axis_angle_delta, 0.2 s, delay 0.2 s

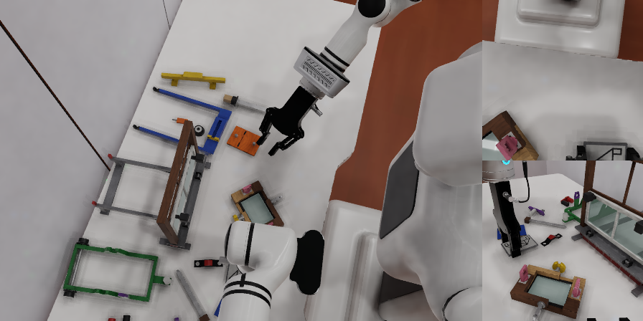R 284 -124 77, 38 70 -60, 89 -45 5, 26. L 240 133 20, -1 -1 -100, -13 99 -1, 47. Camera 227 260 949, 11 -36 -93, -96 -29 0

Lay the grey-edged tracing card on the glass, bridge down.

right position: -0.5 2.4 3.3; rotation: 0.19 -0.76 0.63 16.7; gripper: 5.5
left position: 0.3 -1.3 4.6; rotation: -0.76 0.52 0.39 13.1; gripper: 0.3
